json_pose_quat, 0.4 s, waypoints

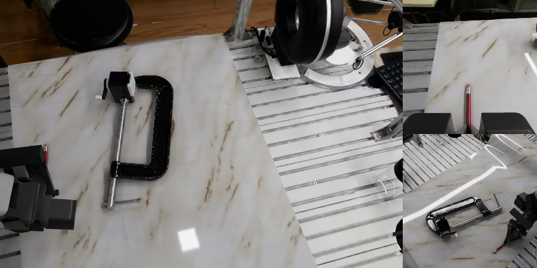R 255 68 12, 6 86 -51, 100 -8 -1, 5. Camera 482 -291 819, 17 42 -89, 96 -25 7
{"arm": {"position": [0.255, 0.068, 0.012], "rotation": [0.342, -0.639, -0.587, -0.361], "gripper": 0.005}}

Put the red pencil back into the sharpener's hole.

{"arm": {"position": [0.276, 0.070, 0.095], "rotation": [0.328, -0.655, -0.566, -0.377], "gripper": 0.000}}
